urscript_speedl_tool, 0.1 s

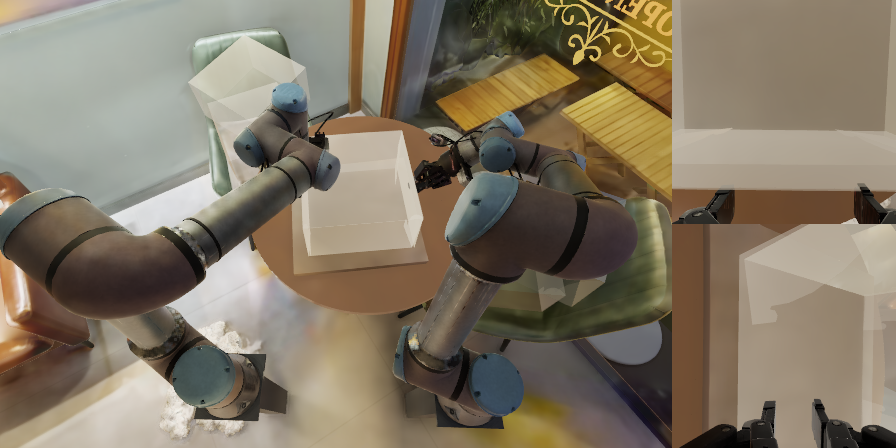R 225 878 636, -67 74 -6, -74 -67 -7, 30. L -130 819 604, -7 100 -1, 9 -1 -100, 88. Camera 1015, -2 87 50, 100 2 0

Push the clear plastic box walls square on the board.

speedl(in_tool([0.000, 0.000, 0.000, 0.00, 0.00, 0.00]), a=5) # right
rq_move(169) # right
speedl(in_tool([0.000, 0.000, 0.000, 0.00, 0.00, 0.00]), a=5) # left
rq_move(0) # left
